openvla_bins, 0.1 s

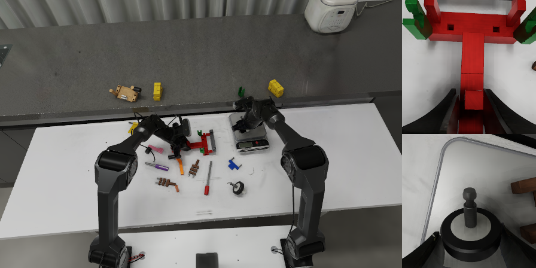R 191 -28 1041, -9 28 96, 91 -37 19, 51. L -61 53 1052, 55 39 74, 11 84 -53, 20. Camera 933, -2 -53 -85

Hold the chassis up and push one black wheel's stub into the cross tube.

128 124 124 129 129 126 28 127 124 124 129 128 129 0
